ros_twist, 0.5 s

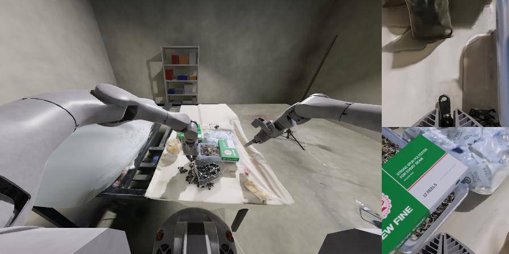R 453 -350 145, 39 29 -87, 59 -81 -1, 0. L 444 23 25, 30 -1 -95, -4 -100 0, 13. Base. Camera -119 25 621, 87 0 -50, 0 -100 0

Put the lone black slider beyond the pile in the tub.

right_twist: {linear: {x: 0.000, y: 0.000, z: 0.000}, angular: {x: 0.00, y: 0.00, z: 0.00}}
right_gripper: {position: 0.000}
left_twist: {linear: {x: 0.001, y: 0.000, z: 0.151}, angular: {x: -0.02, y: -0.06, z: -0.47}}
left_gripper: {position: 0.000}
cmd_vel: {linear: {x: 0.000, y: 0.000}, angular: {z: 0.000}}
